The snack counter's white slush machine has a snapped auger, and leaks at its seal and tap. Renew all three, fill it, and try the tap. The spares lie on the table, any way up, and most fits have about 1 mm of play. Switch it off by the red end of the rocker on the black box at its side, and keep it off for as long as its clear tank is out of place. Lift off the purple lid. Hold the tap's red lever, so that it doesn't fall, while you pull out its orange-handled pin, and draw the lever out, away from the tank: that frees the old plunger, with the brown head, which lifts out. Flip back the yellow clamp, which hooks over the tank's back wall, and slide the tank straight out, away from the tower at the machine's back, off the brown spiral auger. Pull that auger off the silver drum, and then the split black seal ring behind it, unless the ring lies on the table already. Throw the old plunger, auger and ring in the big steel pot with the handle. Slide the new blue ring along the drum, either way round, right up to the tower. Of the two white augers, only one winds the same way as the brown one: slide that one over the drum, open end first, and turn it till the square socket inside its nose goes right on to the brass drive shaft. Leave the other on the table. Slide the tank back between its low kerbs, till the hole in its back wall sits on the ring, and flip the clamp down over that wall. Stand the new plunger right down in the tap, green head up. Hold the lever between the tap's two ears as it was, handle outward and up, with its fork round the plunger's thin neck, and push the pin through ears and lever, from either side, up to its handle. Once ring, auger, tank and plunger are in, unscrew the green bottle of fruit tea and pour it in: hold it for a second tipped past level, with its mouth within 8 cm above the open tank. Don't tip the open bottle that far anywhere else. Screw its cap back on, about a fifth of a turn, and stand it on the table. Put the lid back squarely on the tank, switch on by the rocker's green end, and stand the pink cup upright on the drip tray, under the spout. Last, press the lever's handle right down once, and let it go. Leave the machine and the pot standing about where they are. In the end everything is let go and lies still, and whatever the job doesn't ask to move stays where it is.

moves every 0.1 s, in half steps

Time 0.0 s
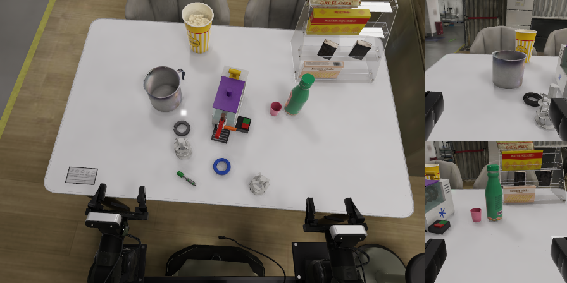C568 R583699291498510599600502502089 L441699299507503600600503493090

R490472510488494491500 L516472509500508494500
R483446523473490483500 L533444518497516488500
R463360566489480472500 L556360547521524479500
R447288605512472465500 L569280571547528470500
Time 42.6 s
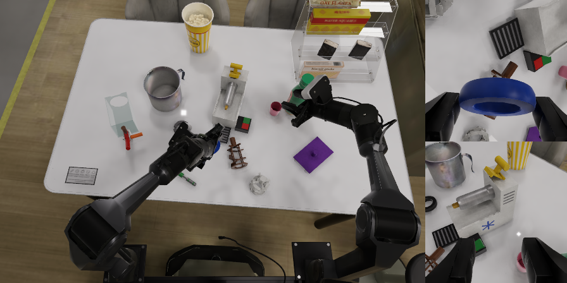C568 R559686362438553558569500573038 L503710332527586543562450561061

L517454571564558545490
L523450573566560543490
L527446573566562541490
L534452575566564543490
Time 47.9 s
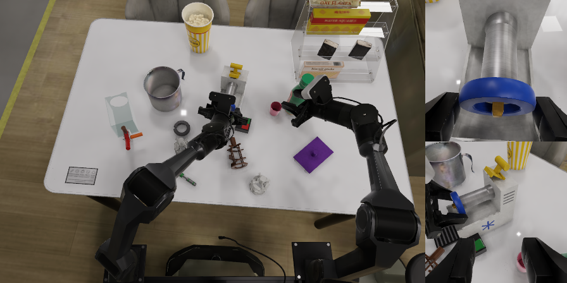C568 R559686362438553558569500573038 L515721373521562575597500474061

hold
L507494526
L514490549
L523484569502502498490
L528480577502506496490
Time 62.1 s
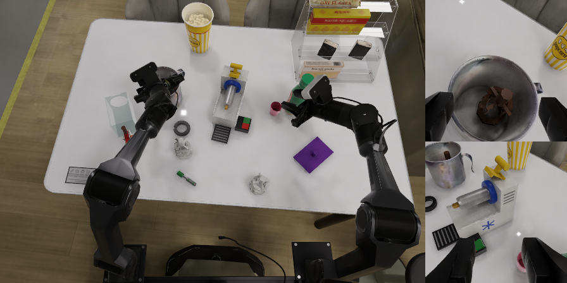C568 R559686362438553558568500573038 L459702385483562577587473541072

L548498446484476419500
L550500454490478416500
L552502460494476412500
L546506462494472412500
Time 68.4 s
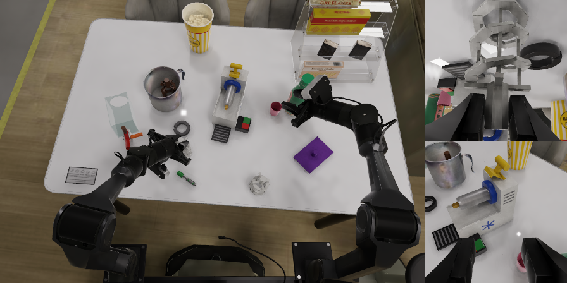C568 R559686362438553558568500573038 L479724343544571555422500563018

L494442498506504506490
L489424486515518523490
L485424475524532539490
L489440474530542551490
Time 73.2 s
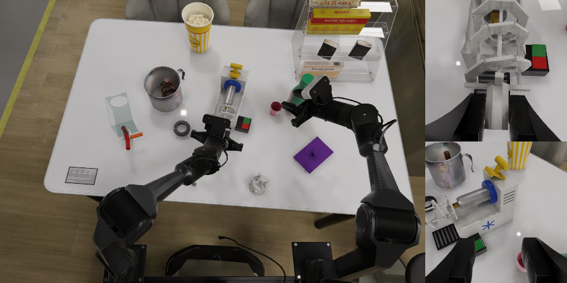C568 R559686362438553558568500573038 L509720348521571568596500471018

L497510516500498500490
L495508514
L494504510
L494500506
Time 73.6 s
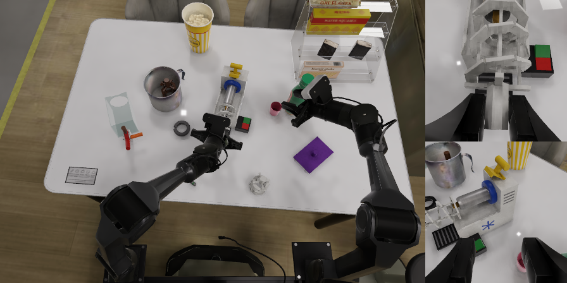C568 R559686362438553558568500573038 L509722350520571567596500471018

L496496504
L496496504
L496496502
L496498502
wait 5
L502498506
L503496512502498498490
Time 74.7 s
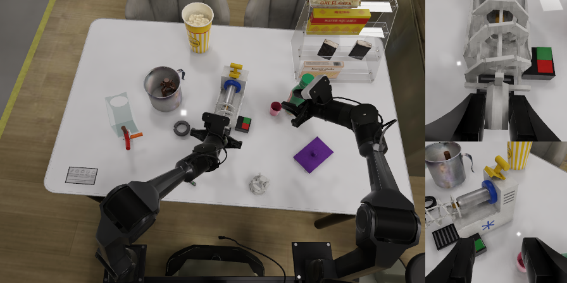C568 R559686362438553558568500573038 L509721351520571568596500472018

L502496510
L504502510
L505504514
L505504512
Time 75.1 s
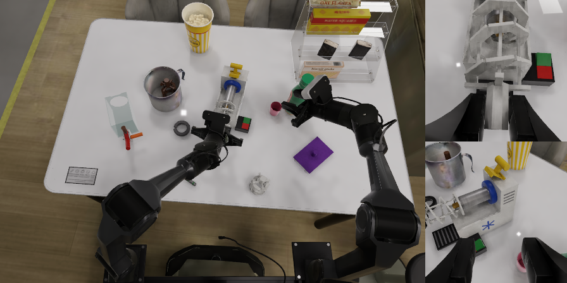C568 R559686362438553558568500573038 L510721352520570569596499473018

L502502508
hold
hold
hold
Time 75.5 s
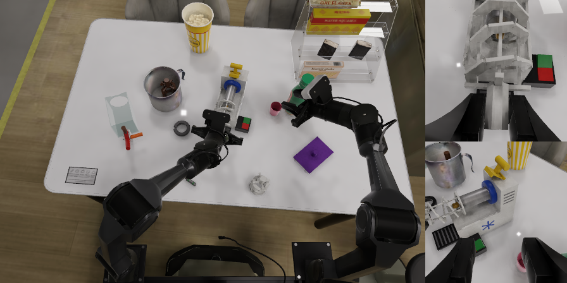C568 R559686362438553558568500573038 L510721353520570569596499473018

L507496520
L512494539
L515490553
L514488551
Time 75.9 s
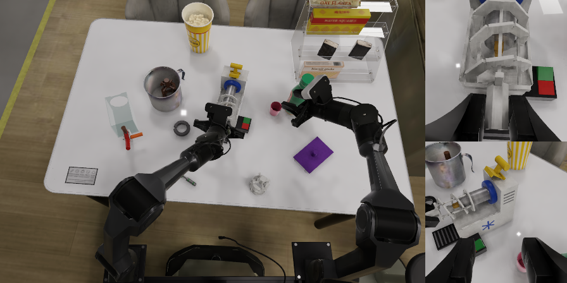C568 R559686362438553558568500573038 L512721360520570568596499473018

L512488541502500500490
L512488533
L511486528502502496490
L511484524
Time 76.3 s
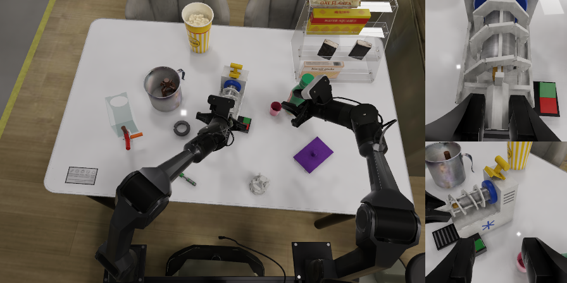C568 R559686362438553558568500573038 L513721365520570568596499473018

L509484520
L509484514
L507490512
L505492512502500500490
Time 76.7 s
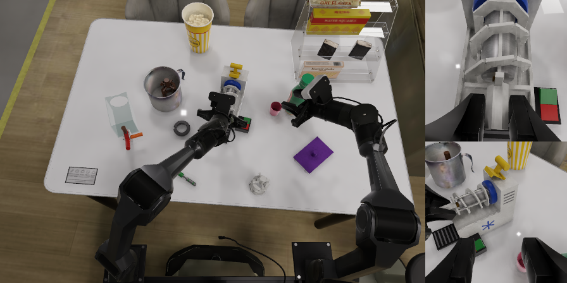C568 R559686362438553558568500573038 L514721368520571568596499473018

L505496512
L504498510
L504498506
L502496504
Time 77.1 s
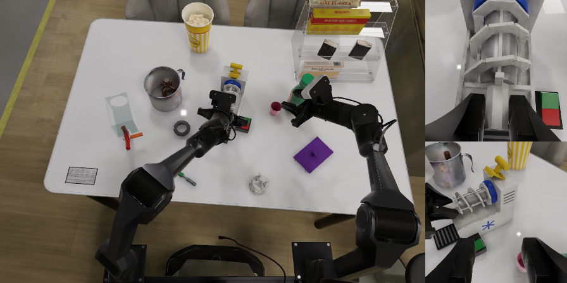C568 R559686362438553558568500573038 L514721369519571568596500473018

L502496504
L502498504
L502496504
L502496504
L502498504
L502496504
L502498502
L502498502
L502498502
L502498502
hold
L502498502500502500518
L502498502500502500518
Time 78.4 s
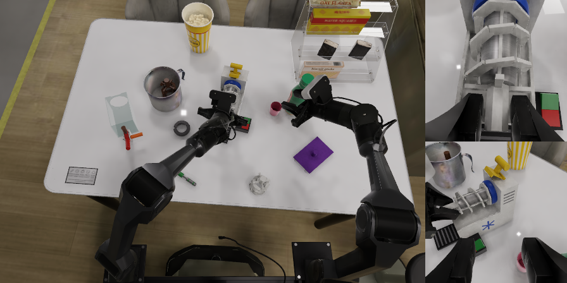C568 R559686362438553558568500573038 L514721370520571568596499473027

L502498502500500500513
L502496494
L502494494
L502496494
L500496496
L489484474496498502500
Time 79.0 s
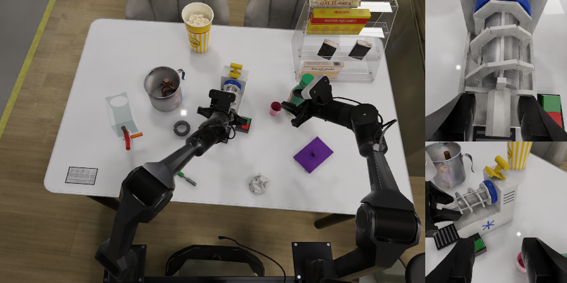C568 R559686362438553558568500573038 L514721370520571568596499473034

L480472455494498504500
L449470436486500507500
L421476428478502509500
L399506441470504509500
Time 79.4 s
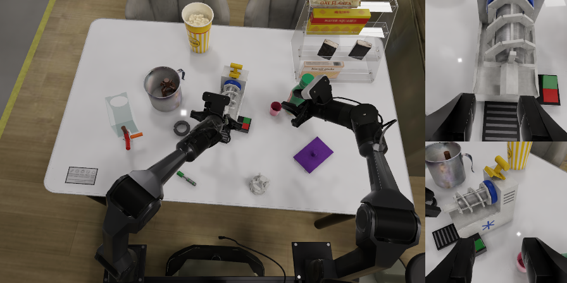C568 R559686362438553558568500573038 L507715361519575563596499472034

L388530459466502510500
L405546474468502509500
L423550480470502509500
L429552481470504507500
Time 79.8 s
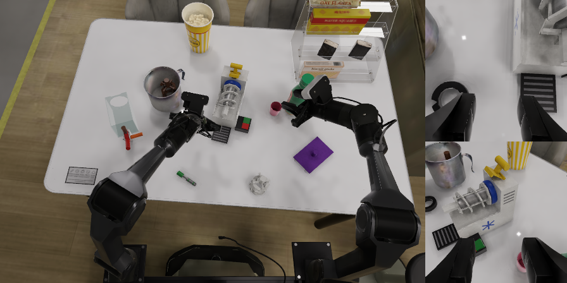C568 R559686362438553558568500573038 L492717358516583553596499473034

L427554481470504507500
L419568486466504508528
L413580490462502508528
L432576507470504507536
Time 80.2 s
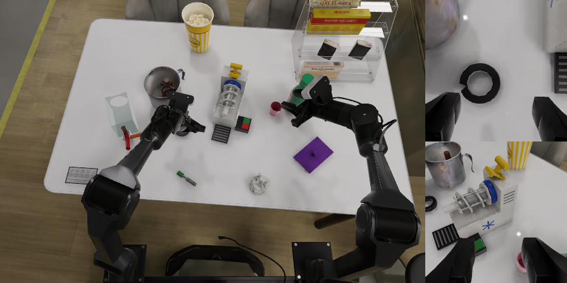C568 R559686362438553558568500573038 L478724358513591539595500470065

L453564522480504507522
L479542519490502502511
L496528504492502500500
L502524494492500498500
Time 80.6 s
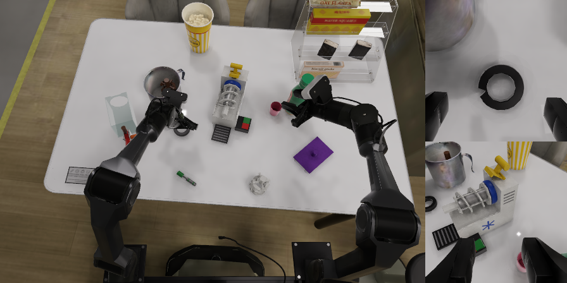C568 R559686362438553558568500573038 L473728362511593536595502468082

L504522492492500498500
L504524490492498498500
L504524490492498498500
L504520490492498498500
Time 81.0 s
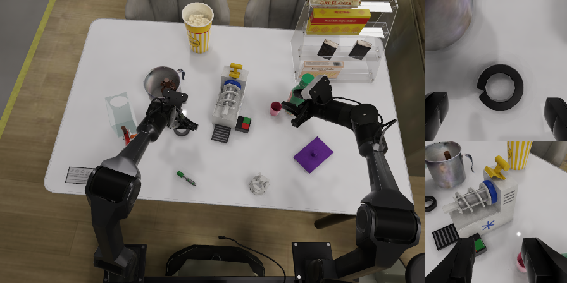C568 R559686362438553558568500573038 L473729361511593535595501468082

L502514492494498498500
L500508494
L500504496
hold
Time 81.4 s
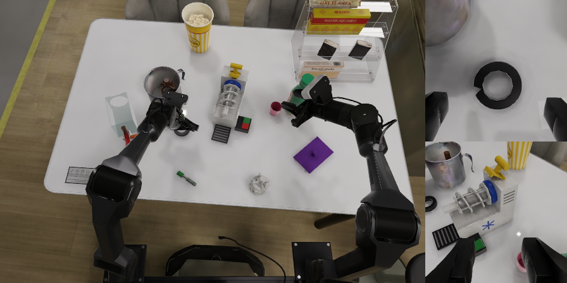C568 R559686362438553558568500573038 L474731361511594533595499469082

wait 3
L504524506502500500500
L513546515
L513562521
L515564523
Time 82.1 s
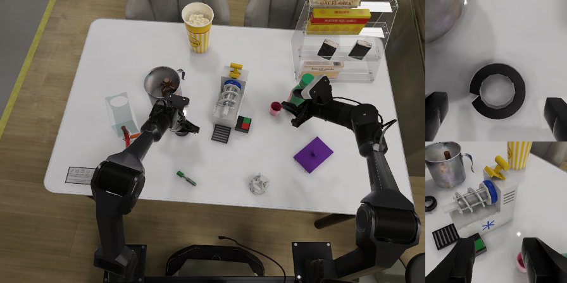C568 R559686362438553558568500573038 L474738362511594532595500469082

L511552516
L509542512502502498500
L506522508
L506508506
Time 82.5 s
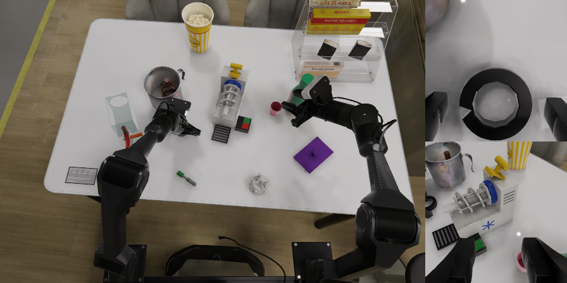C568 R559686362438553558568500573038 L475745363512594532595499469082

L504500506
L502500506
L502500504
L502500504
L502500504
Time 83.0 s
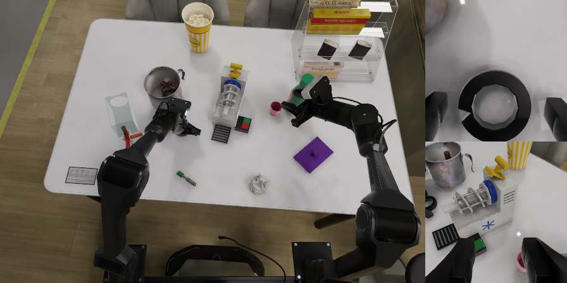C568 R559686362438553558568500573038 L475745363512594532595499468082

hold
hold
hold
L500500500500500502468
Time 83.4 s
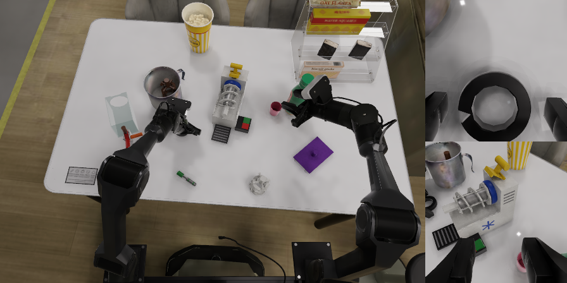C568 R559686362438553558568500573038 L475745363512594533595499468082

L500500500500500502468
L500500500500500500480
L500500500500500500489
L500500500500500500489
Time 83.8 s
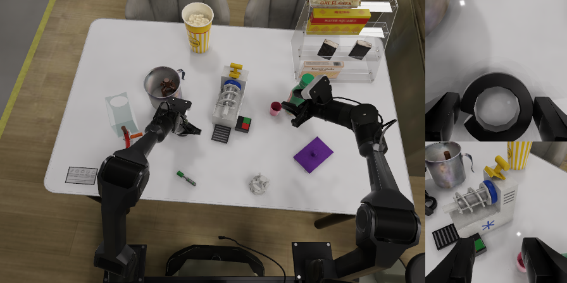C568 R559686362438553558568500573038 L476745363512594533595499468061

L500500500500500502490
L496472496498498502490
L492446492
L479408481504498500490
L471370475514496495490
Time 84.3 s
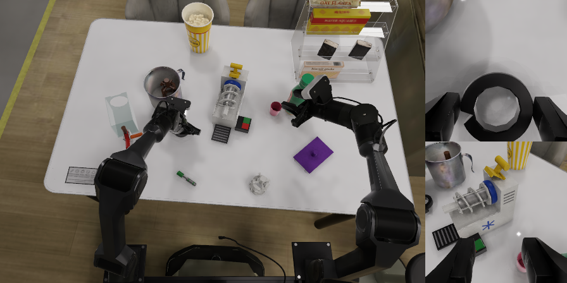C568 R559686362438553558568500573038 L474739361512594532595499469061

L464350506532492491490
L454352536543488486490
L456382554543488488490
L463404560541490488490
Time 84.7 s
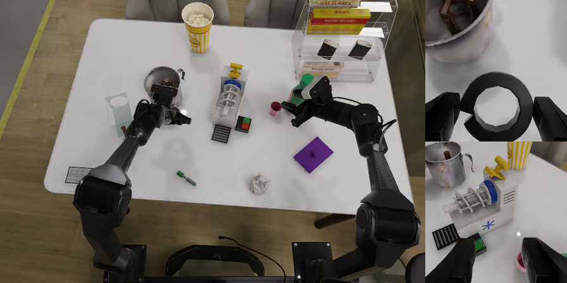C568 R559686362438553558568500573038 L468719365514586550597500474061

L471418555538490490490
L473418555536490490490
L464404582546488490490
L455388606556486489490
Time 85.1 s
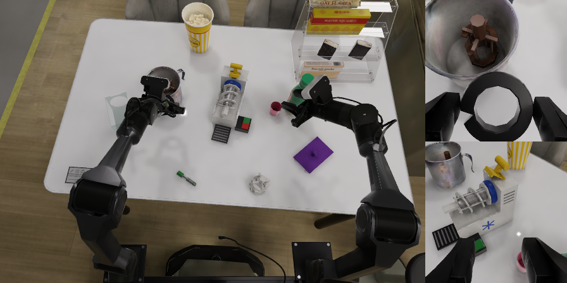C568 R559686362438553558568500573038 L463710374513577563598500479061

L464416620552488490490
L478460619540490492490
L490508585522494495490
L494530552512496497490
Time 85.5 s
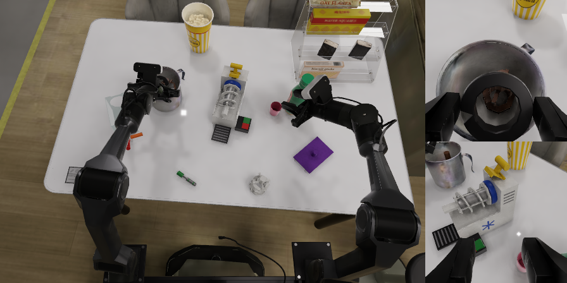C568 R559686362438553558568500573038 L459711388512568573599500484061

L497506530510498498490
L499478522514498497490
L499460520516498497490
L499456518516498495490
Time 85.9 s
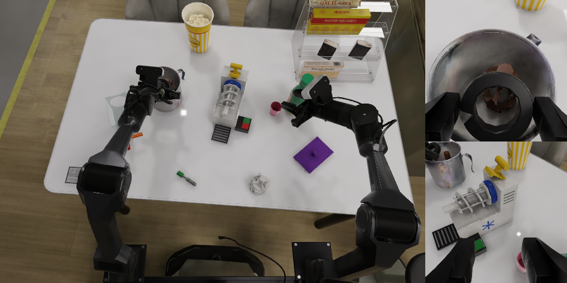C568 R559686362438553558568500573038 L459715389511569572599500484061

L499458518516498497490
L499458518516500497490
L501460516514500497490
L501468512510500498490
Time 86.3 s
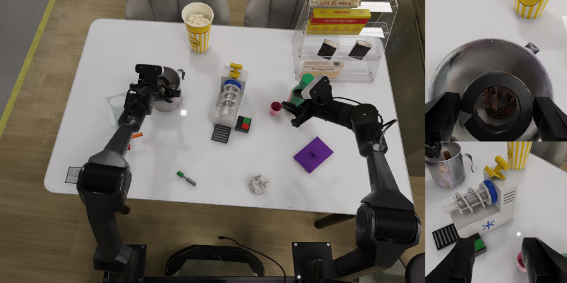C568 R559686362438553558568500573038 L459714390512566574599500484061

L498476506508500498490
L498484502
L498490500
hold
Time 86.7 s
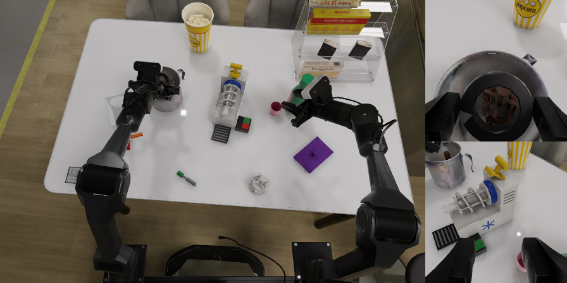C568 R559686362438553558568500573038 L459710392513563577599499484061

L500504498
L500506498
L500506498
L500504498
L500504498
L500504498
L500504498
hold
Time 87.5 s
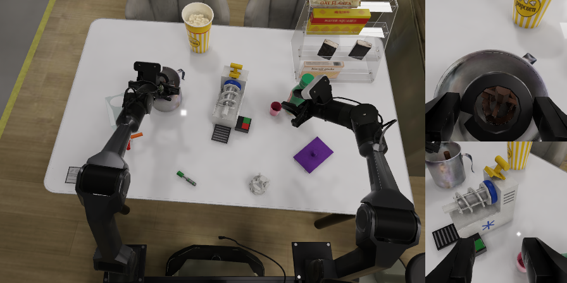C568 R559686362438553558568500573038 L459710391513563576599499484061

hold
hold
hold
L500500500500500500514
L500500500500500500513
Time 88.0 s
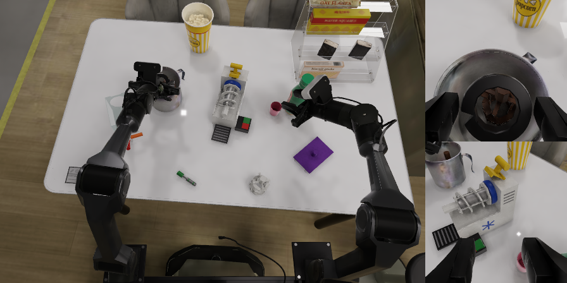C568 R559686362438553558568500573038 L459710391513563576599499484068

L500500500500500500509
hold
hold
hold
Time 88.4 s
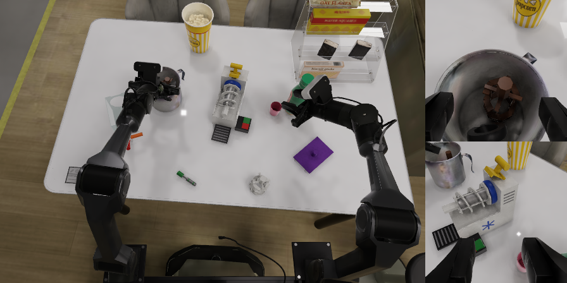C568 R559686362438553558568500573038 L459710391513563576599499484072

L497480488496500500500
L497462474492500502500
L472468451486488501500
L445482435482478501500
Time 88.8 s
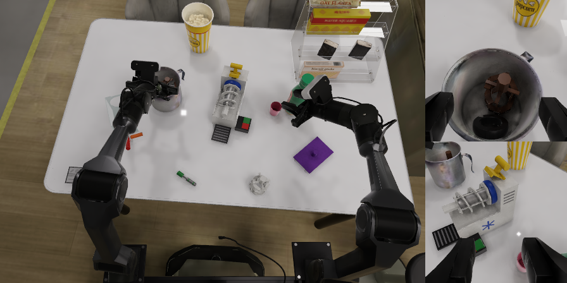C568 R559686362438553558568500573038 L457705387511566575599498487072

L416520420478468503510
L396558413472460503510
L390580409468456503511
L388586407466456504506
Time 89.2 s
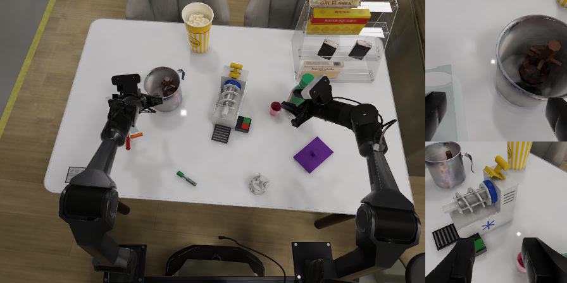C568 R559686362438553558568500573038 L444708375498572569600498505084

L400570417472460501506
L410556426478464501500
L429540443484470501500
L444532457488476501500
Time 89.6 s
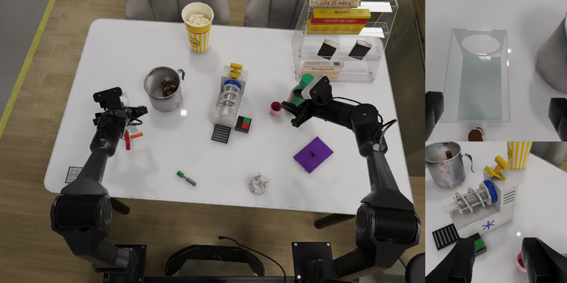C568 R559686362438553558568500573038 L430714364486578561597497526089

L465526472490486502500
L479526481490492502500
L487526487490498504500
L490526490488500505500
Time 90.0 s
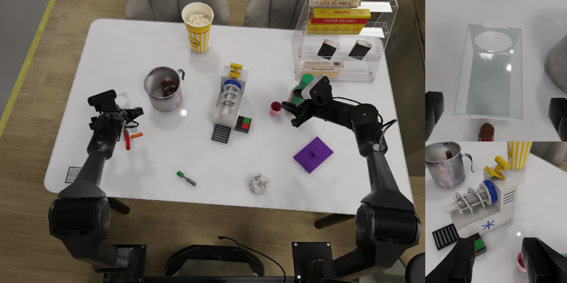C568 R559686362438553558568500573038 L427714361483578560595496532089

L490526490488500505500
L492526490488500505500
L494524490490500504500
L494522492490500504500
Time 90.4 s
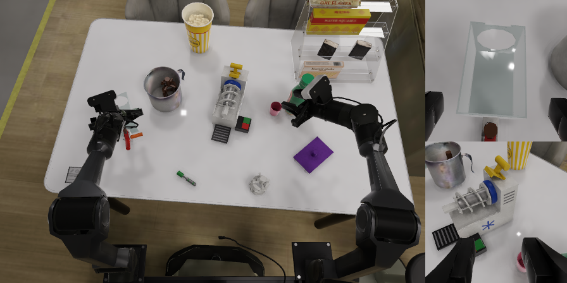C568 R559686362438553558568500573038 L426715361482579559595497532089

L496518494492500502500
L498512496
L500504498
hold
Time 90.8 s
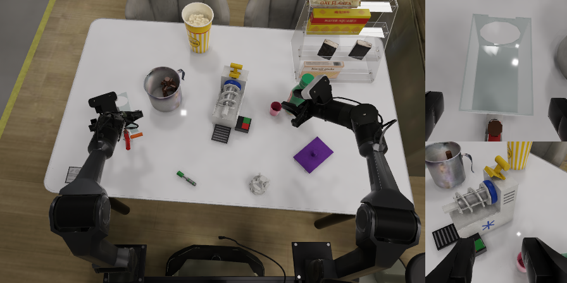C568 R559686362438553558568500573038 L426718360481581556595500532089

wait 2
L501518514502502500500
L499540526504502498500
L497556530
L495560528
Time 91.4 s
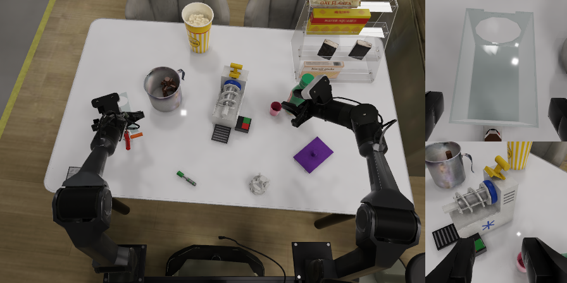C568 R559686362438553558568500573038 L425724363482581556595500531089

L495552518502500500500
L494544510
L496524506
L498510502
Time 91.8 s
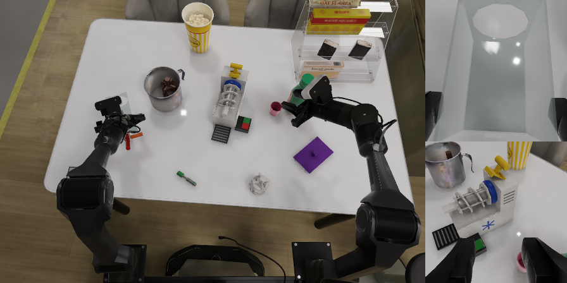C568 R559686362438553558568500573038 L424731364482581556595500531089

hold
hold
hold
L502498500500498498477
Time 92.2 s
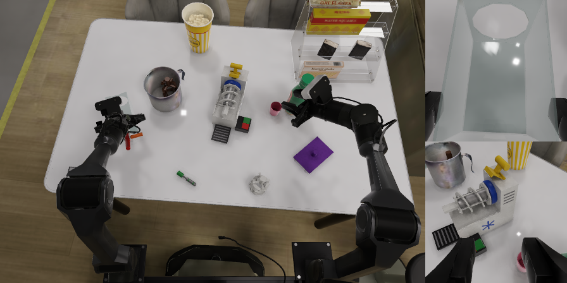C568 R559686362438553558568500573038 L424731364482581556595500531085

L500498500500498500477
L500498500500500500487
L500498500500500500489
L502498500500500500489
